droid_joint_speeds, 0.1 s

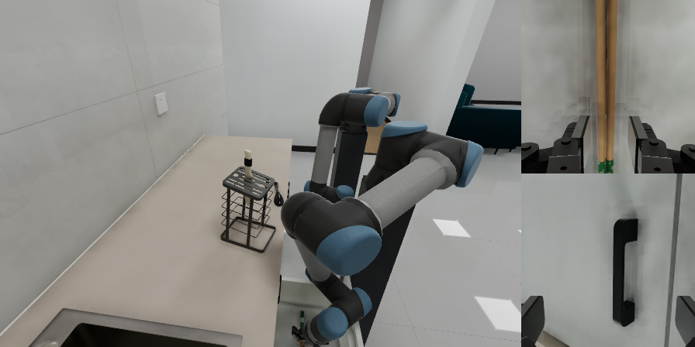R joints -116 -8 88 -80 -166 0, 283 1 221, 76 -64 0, 64 76 -1, 85. L joints -140 11 101 -200 -112 -47, 247 597 -15, 21 -31 -93, 97 -1 22, 27. Camera 328 1123 952, 13 -87 -48, -99 -14 0

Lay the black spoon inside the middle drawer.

[0.00, 0.00, 0.00, 0.00, 0.00, 0.00, 0.00, -0.02, 0.03, 0.00, -0.01, 0.00, -0.01, 0.69]
